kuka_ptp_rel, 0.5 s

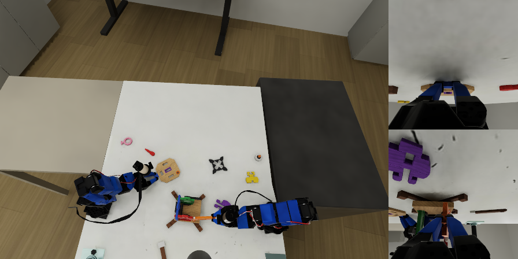R joints 5 -46 76 13 92, -31 -104 61, -9 74 -67, -99 -11 1, 6. L joints -42 -5 83 -38 93, 122 146 10, 44 -62 -65, 82 58 0, 15. Camera -90 -19 824, 47 2 -88, 8 -100 2

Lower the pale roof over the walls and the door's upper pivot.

R: GRIP(0.0)
L: PTP_REL {A1 0.12, A2 -4.90, A3 1.79, A4 3.39, A5 0.24}
L: GRIP(0.0)
